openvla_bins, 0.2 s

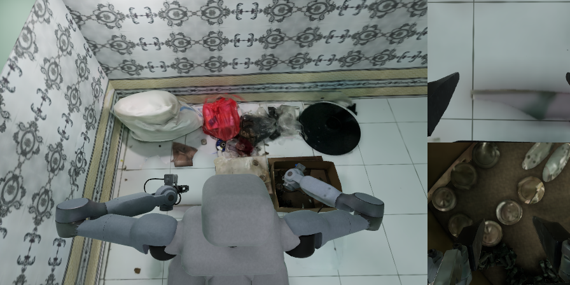R 457 242 1514, 19 23 95, 79 54 -29, 51. L -202 243 1368, 1 4 100, 100 -3 -1, 101. Camera 1557, -2 -45 -89

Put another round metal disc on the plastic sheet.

128 134 141 128 128 128 129 128 128 128 128 128 128 254
